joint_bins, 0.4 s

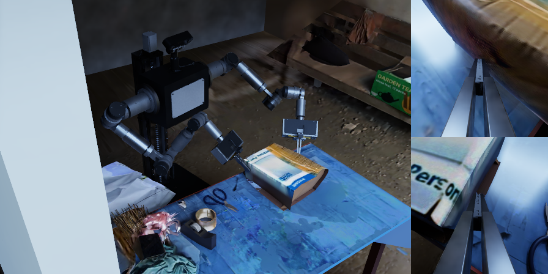R joints 139 -114 -109 -94 -12 98 8, 590 -39 90, 74 19 -64, 25 -97 0, 0. L joints -139 -71 127 -91 -55 73 11, 697 198 88, 44 -58 -69, -79 -61 0, 0. Torso joints 488. Base. Camera 1479 -1214 1264, -58 59 -56, 71 70 0

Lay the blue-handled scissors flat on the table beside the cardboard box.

133 139 150 115 128 164 118 113 128 144 113 127 107 136 144 0 128 128 128 128
